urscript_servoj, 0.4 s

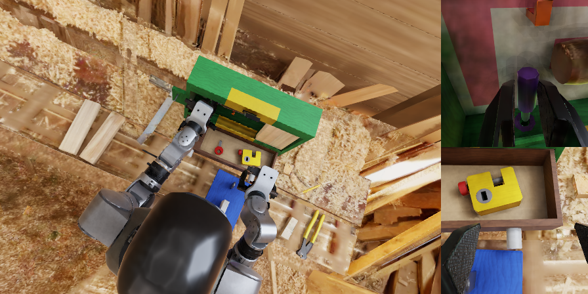R joints -12 -6 -5 -44 36 92 -29, 270 -140 89, 69 1 -72, 8 -99 6, 79. L joints -22 -1 -3 5 1 16 6, 406 94 120, 98 -5 -17, -5 -100 0, 16. Camera 71 32 857, 28 -3 -96, 46 -87 16
servoj([-0.2131, -0.1127, -0.0798, -0.7737, 0.6220, 1.6113, -0.5040]) # right
rq_move(11) # right
servoj([-0.3834, -0.0147, -0.0529, 0.0855, 0.0128, 0.2810, 0.1122]) # left
rq_move(205) # left

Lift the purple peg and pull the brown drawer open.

servoj([-0.4834, -0.2961, -0.1054, -0.3087, 1.5997, 1.6087, -1.2577]) # right
rq_move(6) # right
servoj([-0.3831, -0.0126, -0.0539, 0.1325, 0.0142, 0.2426, 0.1114]) # left
rq_move(255) # left
